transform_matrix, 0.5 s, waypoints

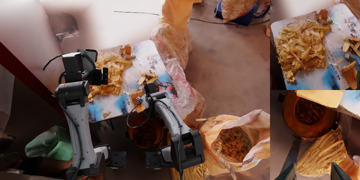R 227 -87 98, 9 3 -100, 71 -70 4, 40. L 307 178 399, 77 -7 -63, -10 -100 -1, 98. Camera -101 0 974, 48 1 -88, 1 -100 0
right matrix: 0.697 0.711 0.089 0.227 0.712 -0.702 0.034 -0.087 0.086 0.040 -0.995 0.098; gripper: 0.040
left matrix: 0.628 -0.099 0.772 0.307 -0.068 -0.995 -0.073 0.178 0.775 -0.006 -0.632 0.399; gripper: 0.098

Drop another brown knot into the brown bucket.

right matrix: 0.701 0.706 0.101 0.228 0.707 -0.707 0.034 -0.089 0.095 0.048 -0.994 0.102; gripper: 0.041
